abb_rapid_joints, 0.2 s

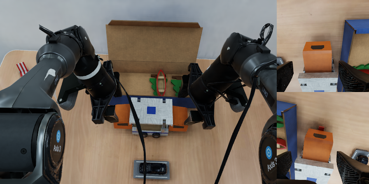R joints -1 96 -64 20 63 72, 304 -76 97, 2 30 -95, -98 -18 -8, 72. L joints 1 96 -64 -19 66 -79, 298 105 97, 0 -31 -95, 100 0 -1, 71. Camera -30 23 655, 56 4 -83, 7 -100 0
T_ROB_R: MoveAbsJ [-0.6,96.0,-63.6,20.0,62.6,72.2], vmax, fine, tool0;
T_ROB_R: g_MoveTo 72.1;
T_ROB_L: MoveAbsJ [1.1,95.9,-63.6,-19.4,66.1,-78.9], vmax, fine, tool0;
T_ROB_L: g_MoveTo 71.5;

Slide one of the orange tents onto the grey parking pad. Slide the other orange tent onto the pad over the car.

T_ROB_R: MoveAbsJ [-2.3,96.5,-64.2,21.0,64.4,81.7], vmax, fine, tool0;
T_ROB_R: g_MoveTo 71.7;
T_ROB_L: g_MoveTo 72.3;
